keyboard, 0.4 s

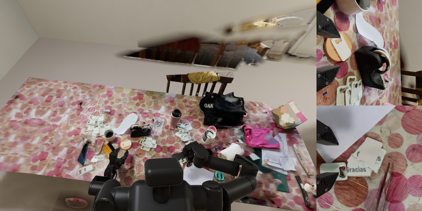R 239 1284 397, 2 100 -6, -39 6 92, 54. L -223 1246 460, 22 47 85, 97 0 -25, 56. Camera 1333, 2 82 57, 100 -3 0

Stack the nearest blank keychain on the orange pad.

R> d14 f1 w21 k1 q2
